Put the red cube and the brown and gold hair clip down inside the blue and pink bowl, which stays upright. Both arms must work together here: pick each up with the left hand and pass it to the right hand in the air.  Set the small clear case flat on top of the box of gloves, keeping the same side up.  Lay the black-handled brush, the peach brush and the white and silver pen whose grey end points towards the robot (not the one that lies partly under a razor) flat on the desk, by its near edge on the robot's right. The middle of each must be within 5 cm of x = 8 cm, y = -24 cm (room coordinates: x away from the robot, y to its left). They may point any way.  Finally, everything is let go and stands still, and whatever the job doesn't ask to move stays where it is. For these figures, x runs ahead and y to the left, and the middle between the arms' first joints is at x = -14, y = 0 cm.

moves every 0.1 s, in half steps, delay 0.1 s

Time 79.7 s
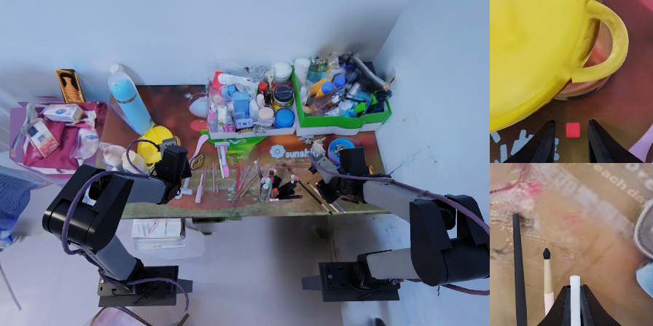C565 R560712327472590533579502562006 L439711349481570569597502525023

L499514484
L499512484
L499512484
L499512484
L499512484
L499512484
L499512484
L499512484
L499512486
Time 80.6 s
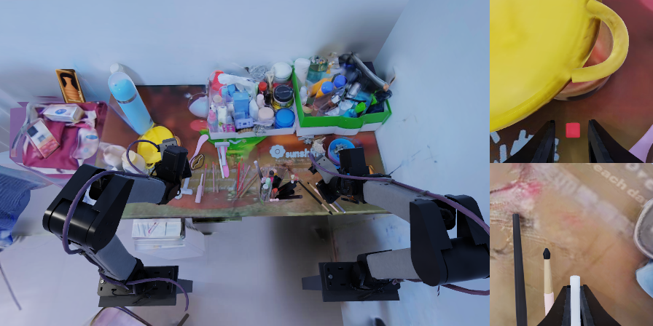C565 R560712327472590533579502562006 L439711349481570569597502525023

L499512486494500502500
L499512486492500501500
L499512486492500501500
L500500500500500500500
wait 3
L502500494
L503500490
L503500490
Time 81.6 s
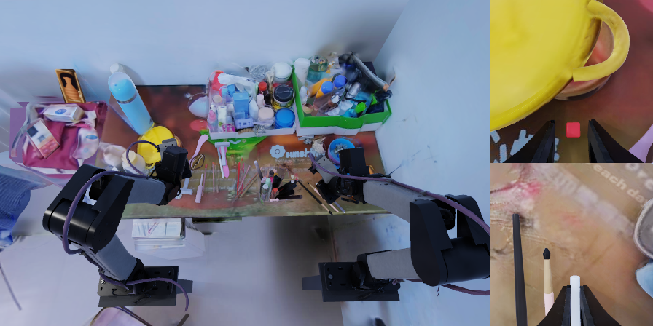C565 R560712327472590533579502562006 L439711349481569570597501525023

L501500492
L499500492
L499500492
L501500492
L501500492
L501500492
L501500492
L499500492
L499500492
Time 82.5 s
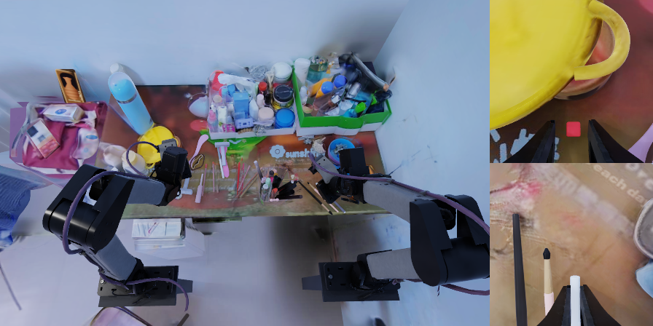C565 R560712327472590533579502562006 L439711349481569570597500526023

L499500492
L498500494
L500500494
L500500494
L500500494
L500500494
L500500496
L498500496
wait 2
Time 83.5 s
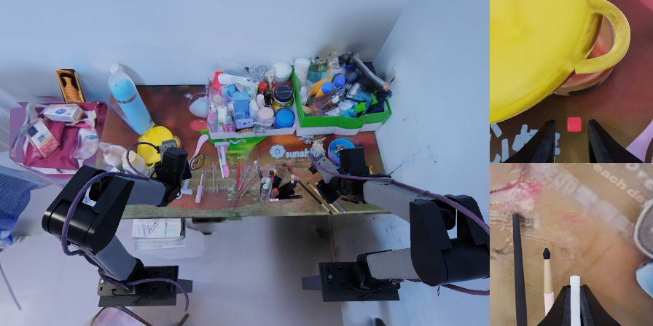C565 R560712327472590533579502562006 L439711348481569570597501526022

L500500498498500500477
L500500498498500500477
L500500500500500500492
L502500500500500500492
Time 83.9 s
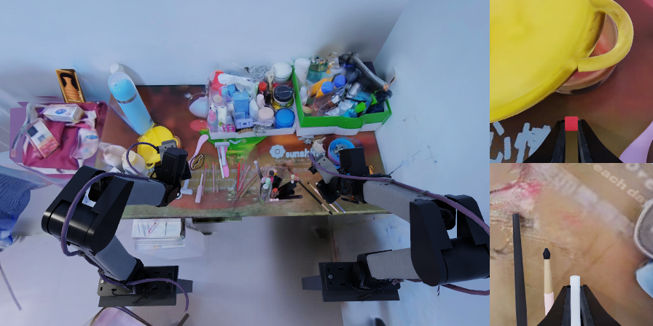C565 R560712327472590533579502562006 L439711348480569569597501526008

L502500500500500500492
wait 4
R500500500502500500518 L506476494
R500500500502500500518 L509452487
R500476500502500500515 L513424483504510496492
